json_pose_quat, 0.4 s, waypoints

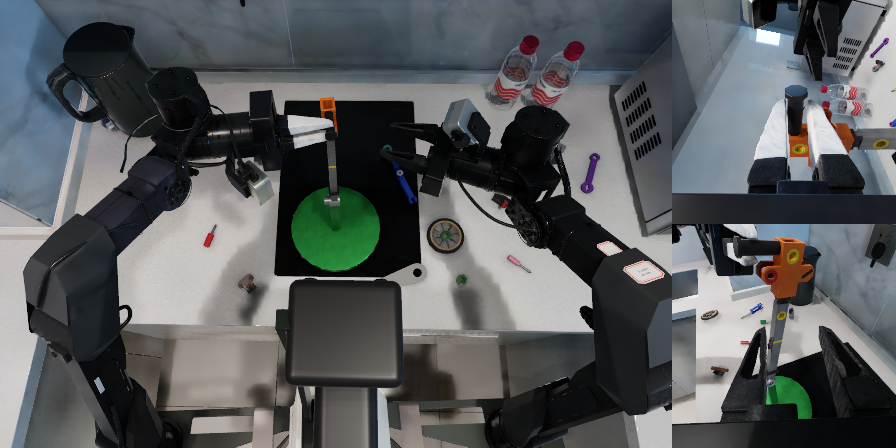R 389 -111 362, 41 91 -11, 91 -41 -3, 35. L 390 -8 403, 6 -100 0, -18 -1 -98, 10. Camera 74 -20 929, 32 0 -95, -4 -100 -1
{"right": {"position": [0.389, -0.111, 0.362], "rotation": [0.371, -0.630, -0.394, -0.557], "gripper": 0.035}, "left": {"position": [0.390, -0.008, 0.403], "rotation": [0.044, 0.085, -0.701, 0.706], "gripper": 0.010}}

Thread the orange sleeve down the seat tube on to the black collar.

{"right": {"rotation": [0.372, -0.630, -0.395, -0.556]}, "left": {"position": [0.388, -0.008, 0.391], "rotation": [0.051, 0.090, -0.700, 0.706], "gripper": 0.000}}
